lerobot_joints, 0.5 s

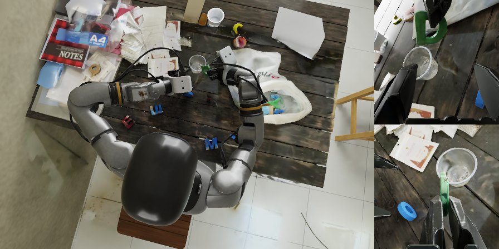R joints -61 -26 17 21 21 66 51, 374 -27 107, 27 69 -67, 75 -58 -30, 6. L joints -78 68 -86 -25 -59 21 7, 328 34 107, 60 -59 -54, -80 -40 -46, 56. Camera 60 -26 800, 15 4 -99, 26 -97 0
{"right_j1.pos": -61.1, "right_j2.pos": -25.6, "right_j3.pos": 17.2, "right_j4.pos": 21.1, "right_j5.pos": 21.3, "right_j6.pos": 66.1, "right_j7.pos": 51.4, "right_grip.pos": 7, "left_j1.pos": -78.4, "left_j2.pos": 68.4, "left_j3.pos": -86.4, "left_j4.pos": -24.8, "left_j5.pos": -58.5, "left_j6.pos": 21.1, "left_j7.pos": 7.4, "left_grip.pos": 69}

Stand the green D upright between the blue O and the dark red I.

{"right_j1.pos": -70.3, "right_j2.pos": -27.8, "right_j3.pos": 35.8, "right_j4.pos": 14.5, "right_j5.pos": 17.1, "right_j6.pos": 65.1, "right_j7.pos": 61.2, "right_grip.pos": 0, "left_j1.pos": -80.3, "left_j2.pos": 83.2, "left_j3.pos": -87.6, "left_j4.pos": -35.6, "left_j5.pos": -70.8, "left_j6.pos": 30.9, "left_j7.pos": -0.1, "left_grip.pos": 69}
